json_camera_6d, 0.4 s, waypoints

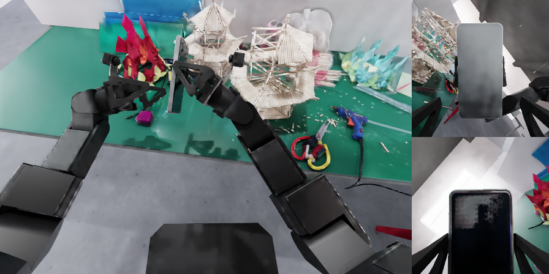R -52 -153 423, -80 -60 2, 12 -13 98, 78. L -124 -113 435, 97 -18 -15, -12 13 -98, 99. Base. Camera 550, 0 -50 -87
{"right": {"position": [-0.052, -0.153, 0.423], "rotation": [0.585, -0.792, -0.176, 0.122, -0.128, 0.984], "gripper": 0.078}, "left": {"position": [-0.124, -0.113, 0.435], "rotation": [-0.200, -0.974, -0.108, -0.122, 0.134, -0.983], "gripper": 0.099}, "base": [0.000, 0.000, 0.000]}

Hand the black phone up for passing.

{"right": {"position": [-0.052, -0.153, 0.423], "rotation": [0.585, -0.792, -0.176, 0.122, -0.128, 0.984], "gripper": 0.037}, "left": {"position": [-0.120, -0.115, 0.442], "rotation": [-0.206, -0.974, -0.092, -0.097, 0.114, -0.989], "gripper": 0.100}, "base": [0.000, 0.000, 0.000]}
